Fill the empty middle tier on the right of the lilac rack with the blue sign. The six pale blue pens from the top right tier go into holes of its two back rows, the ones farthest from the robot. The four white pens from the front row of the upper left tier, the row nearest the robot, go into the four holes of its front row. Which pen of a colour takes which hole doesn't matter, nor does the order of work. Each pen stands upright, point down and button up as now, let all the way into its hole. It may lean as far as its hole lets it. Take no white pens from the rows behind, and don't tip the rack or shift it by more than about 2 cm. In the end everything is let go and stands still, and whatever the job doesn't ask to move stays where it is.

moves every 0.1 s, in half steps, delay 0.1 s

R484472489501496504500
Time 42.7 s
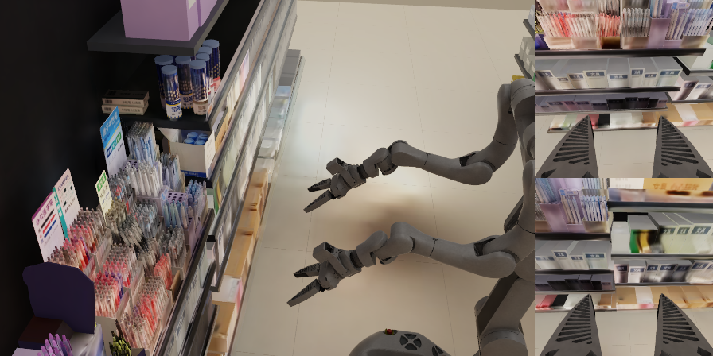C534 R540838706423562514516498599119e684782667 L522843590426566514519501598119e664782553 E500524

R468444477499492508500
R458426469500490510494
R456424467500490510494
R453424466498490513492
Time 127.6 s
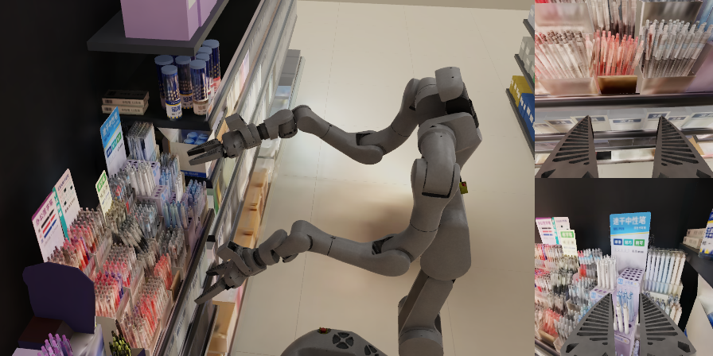C534 R438767672406527479478499598059e593775685 L450843592426566514519501598118e591782555 E500524

R523502504500500498511
R508506501
R502506502
R502504502
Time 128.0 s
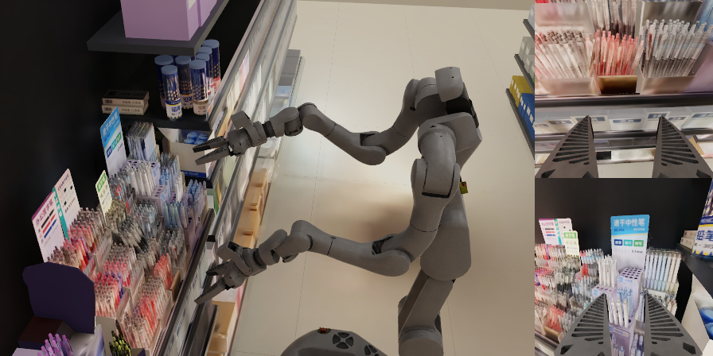C534 R441767673406528479478499598068e596776686 L450843592426566514519501598118e591782555 E500524

R502504502
R502504502
hold
hold
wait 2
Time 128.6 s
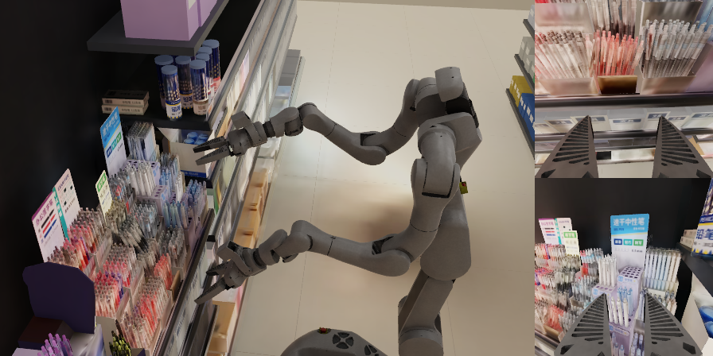C534 R441767673406528479478499598068e596776686 L450843592426566514519501598118e591782555 E500524

hold
hold
hold
hold
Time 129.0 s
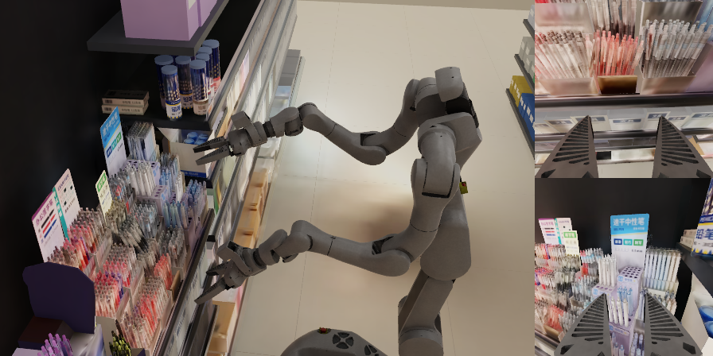C534 R441767673406528479478499598068e596776686 L450843592426566514519501598118e591782555 E500524

hold
hold
hold
hold
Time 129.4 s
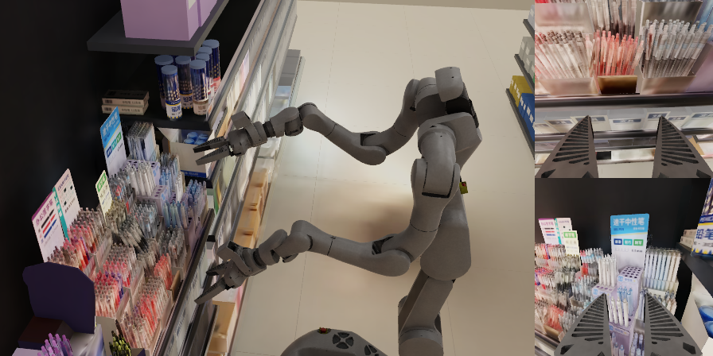C534 R441767673406528479478499598068e596776686 L450843592426566514519501598118e591782555 E500524

done
